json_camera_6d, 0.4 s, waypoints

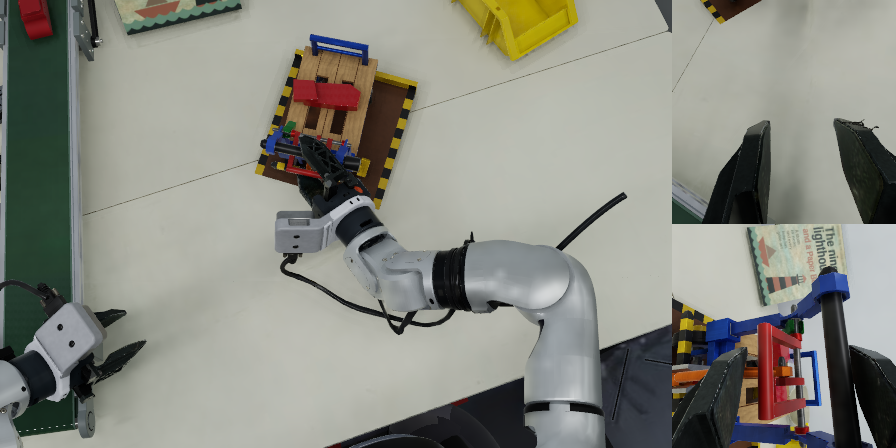R -37 -77 881, -55 -71 43, 9 -57 -82, 57. L -230 117 816, 60 -30 74, 62 75 -20, 35. Camera 947, 0 -34 -94
{"right": {"position": [-0.037, -0.077, 0.881], "rotation": [-0.830, 0.413, -0.376, 0.090, -0.566, -0.819], "gripper": 0.057}, "left": {"position": [-0.230, 0.117, 0.816], "rotation": [0.501, -0.585, -0.638, 0.624, 0.755, -0.203], "gripper": 0.035}}

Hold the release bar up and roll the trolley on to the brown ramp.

{"right": {"position": [-0.040, -0.076, 0.879], "rotation": [-0.823, 0.420, -0.383, 0.095, -0.563, -0.821], "gripper": 0.057}, "left": {"position": [-0.230, 0.117, 0.815], "rotation": [0.500, -0.586, -0.638, 0.624, 0.755, -0.204], "gripper": 0.034}}
